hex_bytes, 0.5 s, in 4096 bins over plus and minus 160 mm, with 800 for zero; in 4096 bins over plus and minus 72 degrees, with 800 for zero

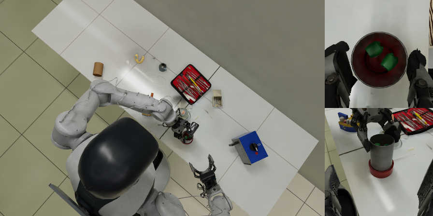R 193 1190 -35, -38 10 92, 93 0 38, 104. L 144 1258 86, 60 64 -49, -57 -9 -82, 67. Camera 1348, 0 98 19, 100 0 0

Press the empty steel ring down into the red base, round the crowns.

80080080080080080020B7FC7FF8158247E381EC82
